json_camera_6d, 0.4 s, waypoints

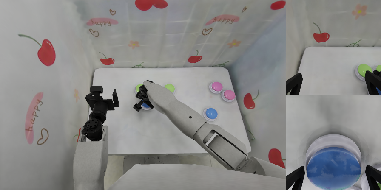R 27 45 924, 2 40 92, -76 -59 27, 89. L -177 -16 670, 0 -69 72, 100 -1 -2, 89. Base. Head 0 66. Camera 901, -1 -40 -92
{"right": {"position": [0.027, 0.045, 0.924], "rotation": [-0.645, 0.706, -0.295, -0.764, -0.587, 0.267], "gripper": 0.089}, "left": {"position": [-0.177, -0.016, 0.670], "rotation": [-0.022, -0.723, -0.691, 1.000, -0.014, -0.017], "gripper": 0.089}, "base": [0.000, 0.000, 0.000], "head": [0.000, 1.158]}

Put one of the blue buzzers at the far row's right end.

{"right": {"position": [0.028, 0.048, 0.930], "rotation": [-0.642, 0.707, -0.296, -0.766, -0.584, 0.269], "gripper": 0.059}, "left": {"position": [-0.177, -0.016, 0.671], "rotation": [-0.022, -0.721, -0.692, 1.000, -0.014, -0.017], "gripper": 0.089}, "base": [0.000, 0.000, 0.000], "head": [0.000, 1.158]}
